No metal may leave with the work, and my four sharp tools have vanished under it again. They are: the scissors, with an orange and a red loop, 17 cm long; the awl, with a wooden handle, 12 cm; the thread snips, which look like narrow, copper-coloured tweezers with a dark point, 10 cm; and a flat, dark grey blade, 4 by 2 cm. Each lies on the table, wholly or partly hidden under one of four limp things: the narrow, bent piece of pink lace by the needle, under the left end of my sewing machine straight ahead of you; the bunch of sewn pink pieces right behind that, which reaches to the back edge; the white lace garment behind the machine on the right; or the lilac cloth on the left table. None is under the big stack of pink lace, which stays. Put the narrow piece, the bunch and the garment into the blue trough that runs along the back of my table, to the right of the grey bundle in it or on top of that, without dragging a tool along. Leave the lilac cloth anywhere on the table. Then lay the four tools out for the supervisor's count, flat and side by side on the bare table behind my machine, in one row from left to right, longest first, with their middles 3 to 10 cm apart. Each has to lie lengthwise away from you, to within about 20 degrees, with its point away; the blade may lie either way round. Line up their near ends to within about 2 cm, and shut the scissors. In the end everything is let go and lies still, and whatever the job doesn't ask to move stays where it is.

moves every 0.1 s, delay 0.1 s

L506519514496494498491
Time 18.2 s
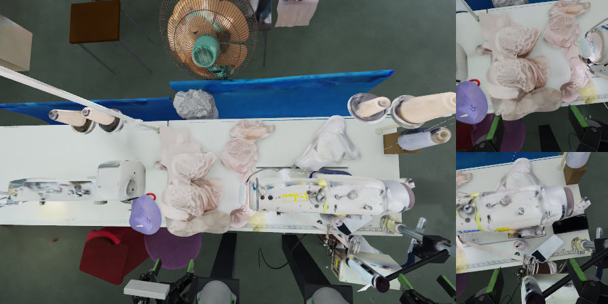C583 R605631184500587549600500499088e589587034 L450632184499588547600500502088e469584037

L512537528492488496491
L516549541490486496484
L515545541491486496491
L514540535492486495484
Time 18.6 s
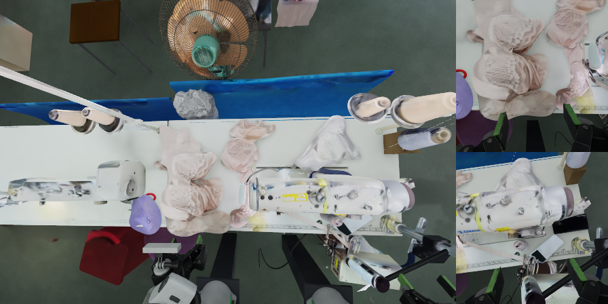C583 R605631184500587549600500499088e589587034 L454647195498593536598495519073e469571054

L515542534492487495491
L514544536491487495484
L514544538491486496491
L515543538491486496484
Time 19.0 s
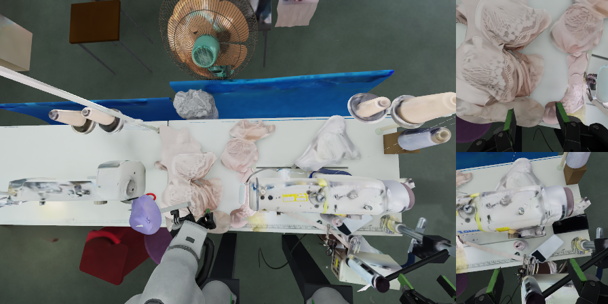C583 R605631184500587549600500499088e589587034 L460666209499597524592491539055e469561082

L515543536491486496491
L515543536492486496487
L515543537493486497494
L516544535495485499495
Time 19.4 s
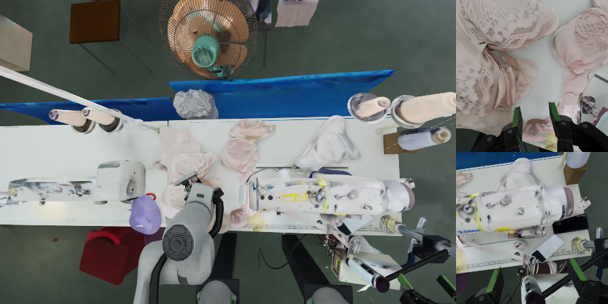C583 R605631184500587549600500499088e589587034 L466684223502599512581491558038e465561112

L516545535496484502500
L517545534497484503500
L518545535496484502500
L514539531497486502500
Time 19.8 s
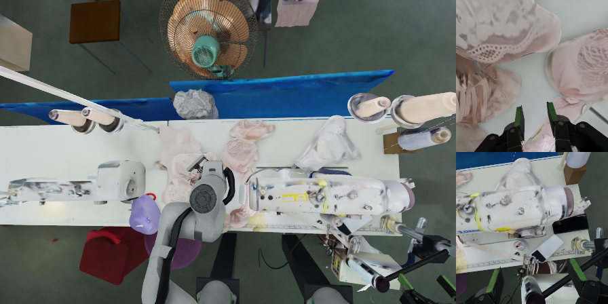C583 R605631184500587549600500499088e589587034 L473703237500600505565496576036e463570136

L511533527497488502500
L508522518498492502500
L505515513499495501500
L501507506
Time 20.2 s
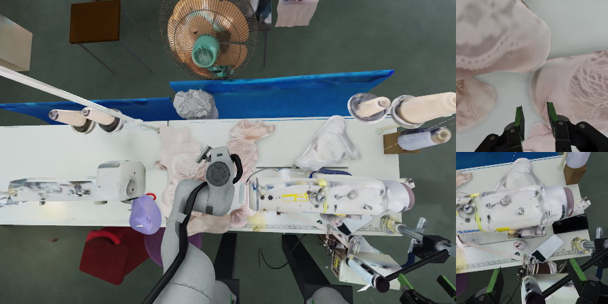C583 R605631184500587549600500499088e589587034 L477716246497600502553500585036e464580150

L500502502
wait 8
L500503499500501500500
L501506499500503500500
L501507499500503500500
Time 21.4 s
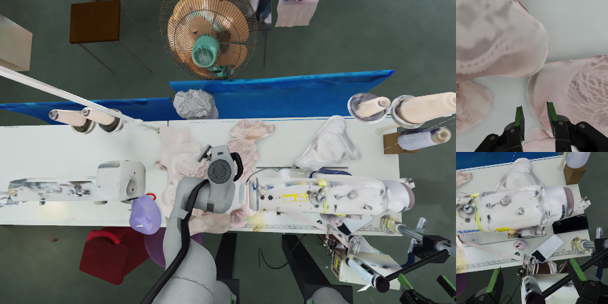C583 R605631184500587549600500499088e589587034 L477717247497600502553500585036e465582152

L501507500500503500500
L501507500500504500500
L501506500500503499500
L501507500
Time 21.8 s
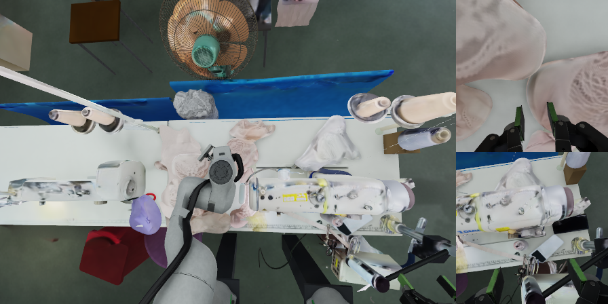C583 R605631184500587549600500499088e589587034 L478720247497600502557500582036e465583153

L500507500
L501507500
L501507500
L501507500
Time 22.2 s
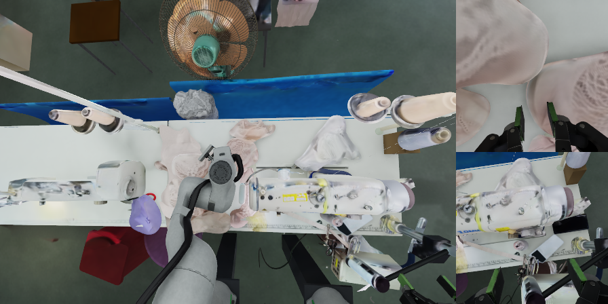C583 R605631184500587549600500499088e589587034 L478722246497600502557500582036e465584154

L500506500
L500508500
L500500500
L500500500
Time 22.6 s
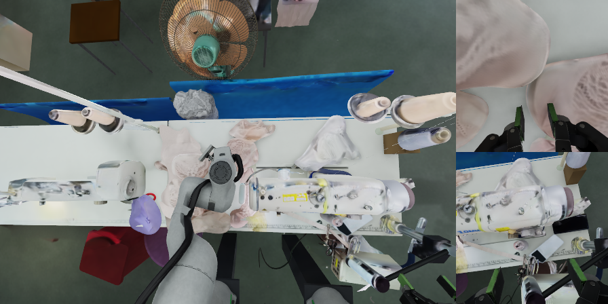C583 R605631184500587549600500499088e589587034 L478724246497600502557500582036e465585154

hold
hold
hold
L500503499500500500495
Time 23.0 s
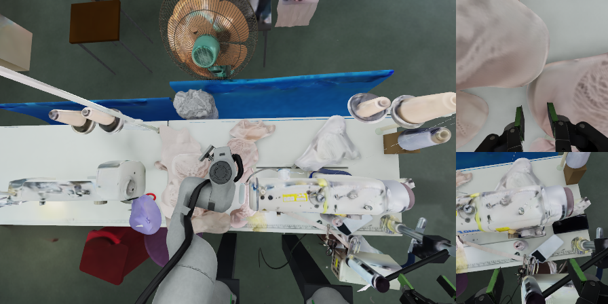C583 R605631184500587549600500499088e589587034 L478723247497600502557500582036e465585154

L500504499500500500495
L500504500500500500465
L500503500500500500469
L500502499500500500471
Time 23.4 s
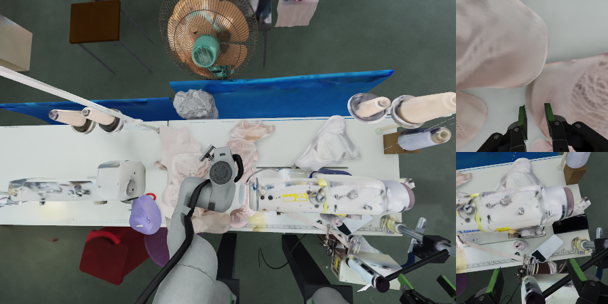C583 R605631184500587549600500499088e589587034 L478724247497600502557499582023e465585154

L500503499499500500482
L501502499500500500490
L500502500500500500491
L500501500500500500491
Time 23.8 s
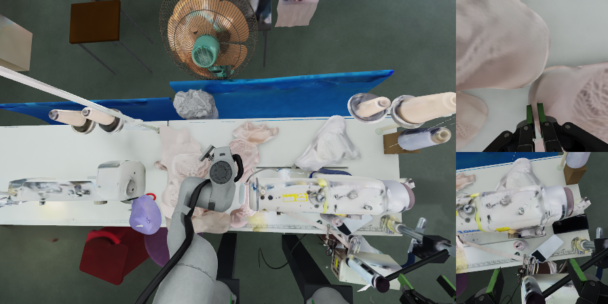C583 R605631184500587549600500499088e589587034 L478724247497600502557500582009e465585155

hold
hold
hold
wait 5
L504479508502500499491
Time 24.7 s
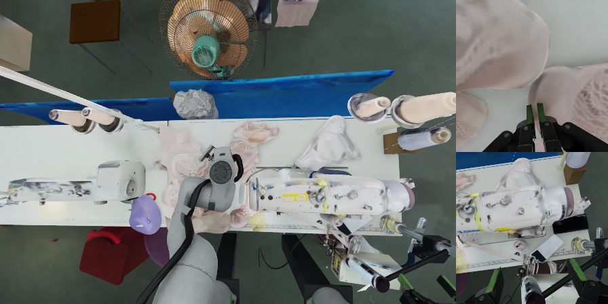C583 R605631184500587549600500499088e589587034 L478724247497600502557500582009e465584154

L508457517503500498491
L510439522504500497491
L508439519503500498491
L508447520503500497491
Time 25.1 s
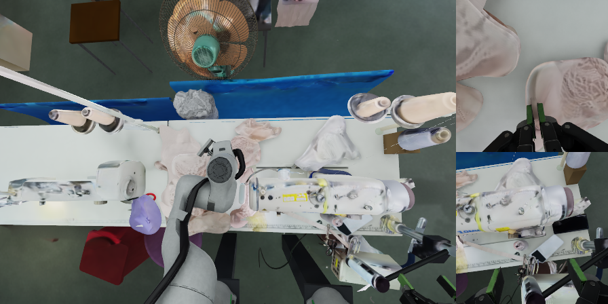C583 R605631184500587549600500499088e589587034 L481707254499600507557494582009e465580149

L509447520503500497491
L509444522503500497491
L509444522503500498491
L510448527503500498492
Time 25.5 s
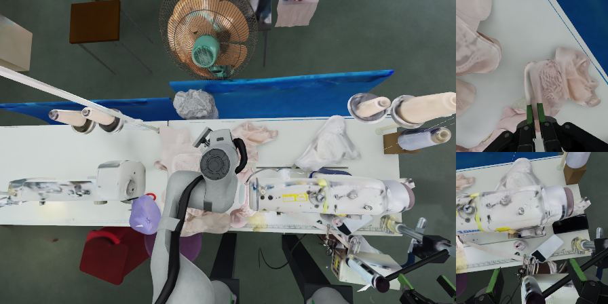C583 R605631184500587549600500499088e589587034 L484686263503599513556488582009e465576145

L510451531504500497492
L510454537508500498492
L510458540512500499492
L511462544515500500491
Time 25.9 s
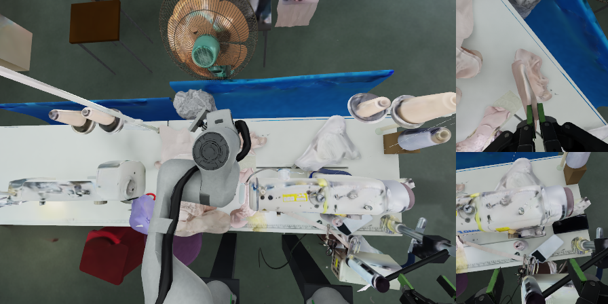C583 R605631184500587549600500499088e589587034 L487666277505597523556478580009e466577146

L510465546516499500491
L508468550516499499491
L509469551515499499491
L509469552515499500491
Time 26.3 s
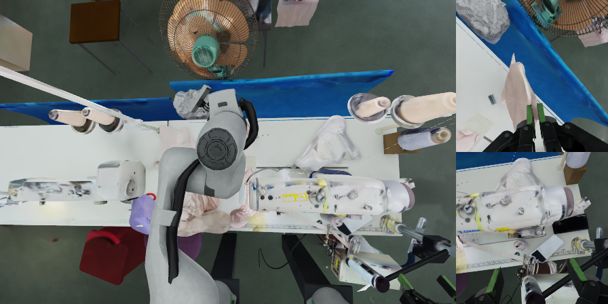C583 R605631184500587549600500499088e589587034 L491653296505590544555461573009e468581151

L509469552516499500491
L509478550518498500491
L507487548519498500491
L506513535510499500491
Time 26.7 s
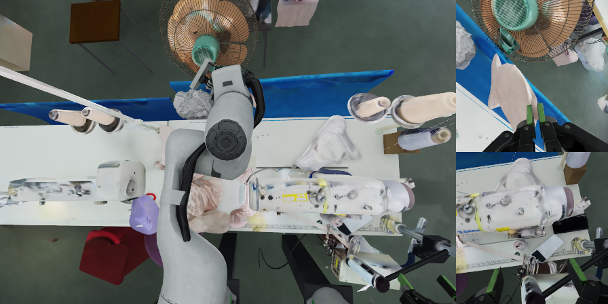C583 R605631184500587549600500499088e589587034 L495643317504576564554444563009e471591159

L504531523500500500491
L499539511497500500491
L500538504498500500492
L500541498
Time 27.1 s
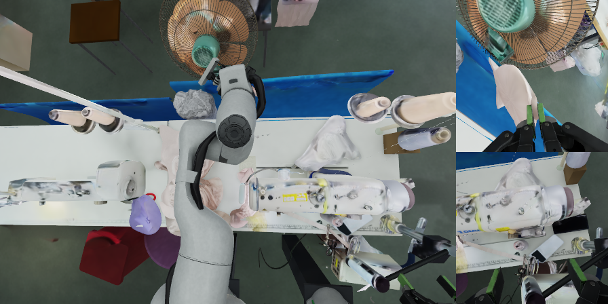C583 R605631184500587549600500499088e589587034 L496658325504575566554443562009e473604167

L499541499498500500491
L499541500
L499541501498500499492
L499541501
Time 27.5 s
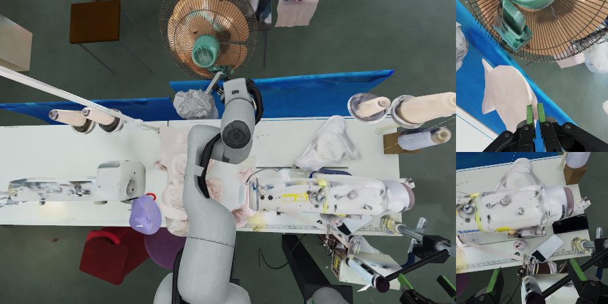C583 R605631184500587549600500499088e589587034 L496677324504577564555445563009e474610170

L499541501498500500492
L499541501
L500540501498500500492
L500541501
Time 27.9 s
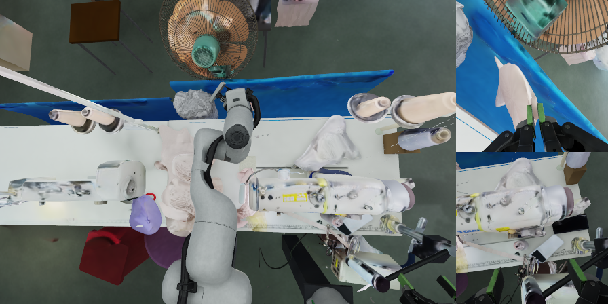C583 R605631184500587549600500499088e589587034 L496697323504579561555447565009e474620173

L499541502498500499492
L499541503498500500492
L500541503
L500534503499500500492
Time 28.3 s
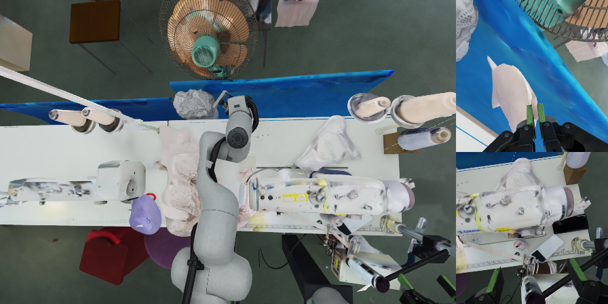C583 R605631184500587549600500499088e589587034 L496717323504581558555449567009e475633175

L500529502499500499492
L499518502
L499511502
L499502503
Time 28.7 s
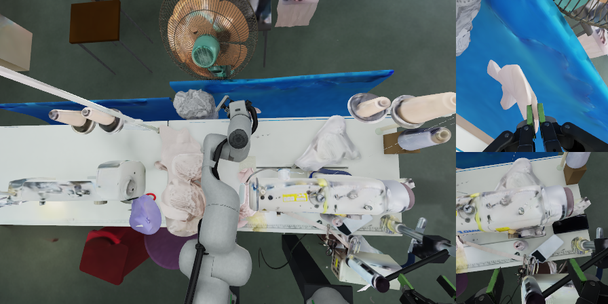C583 R605631184500587549600500499088e589587034 L496730323504582557555450567009e475645176

L499496503
L499495502
L500495501
L500496501
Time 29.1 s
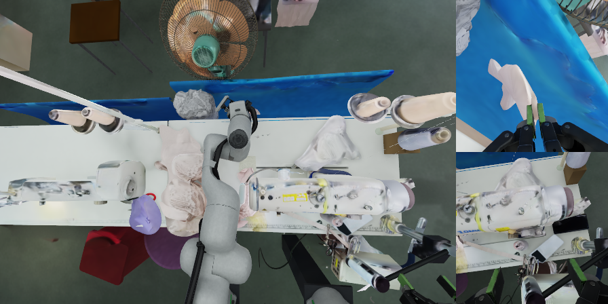C583 R605631184500587549600500499088e589587034 L496730323504582558555450567009e475647176

L500496501
L499497501
hold
hold
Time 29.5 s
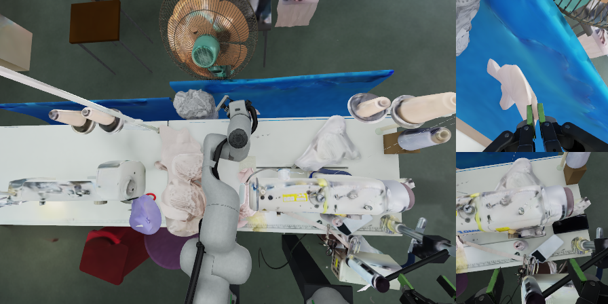C583 R605631184500587549600500499088e589587034 L496730323504582558555450567009e475647176

hold
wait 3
L500500500499500500537
L500500500499500500537
L500500500500500500535
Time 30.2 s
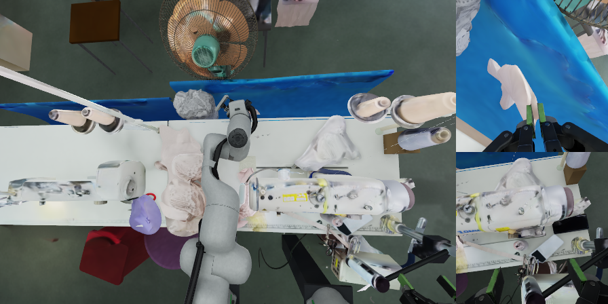C583 R605631184500587549600500499088e589587034 L496729323504582557555450567014e475647176

L500501500500500500525
L500501500500500500516
L499503498499499501506
L499504498
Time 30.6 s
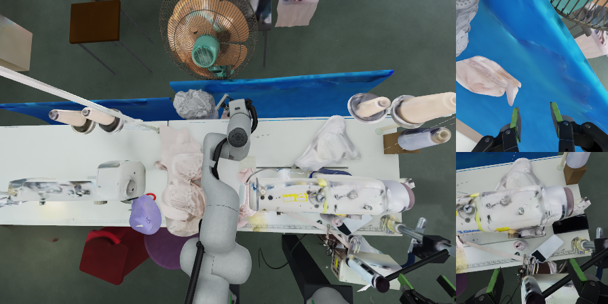C583 R605631184500587549600500499088e589587034 L496728324505582557554450567045e475647176

L500504498
L500504498
L500504498
L500504498
L500504498
L500504498
L500483492
L500481491
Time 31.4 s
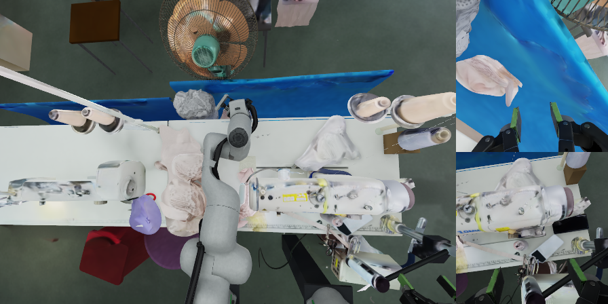C583 R605631184500587549600500499088e589587034 L496728324504582557554450567044e475645176

L499460485500500500500
L494475477494504500495
L489489465487508500495
L486500457483510499492
